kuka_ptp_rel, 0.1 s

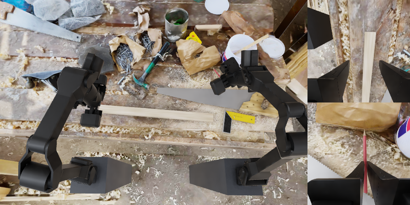R joints 3 104 63 -22 -14 -26, 411 -248 46, 43 26 -87, 53 -85 1, 3. L joints -13 85 73 -78 1 -99, 243 253 146, 0 -1 -100, 100 -6 0, 48. Camera 10 45 895, 32 1 -95, 1 -100 -1

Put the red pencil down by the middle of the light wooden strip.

R: PTP_REL {A1 2.70, A2 -1.25, A3 -1.24, A4 -0.45, A5 -0.86, A6 -1.79}
R: GRIP(0.0)
L: GRIP(50.0)
